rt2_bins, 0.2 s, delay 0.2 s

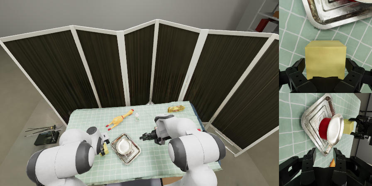R 416 -60 121, 3 80 -59, -11 59 80, 38. L 370 292 52, 0 0 -100, -90 -44 0, 85. Camera -58 -17 1161, 70 -2 -71, -4 -100 0

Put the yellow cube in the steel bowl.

0 128 128 128 128 128 127 141 128 128 128 128 128 128 1
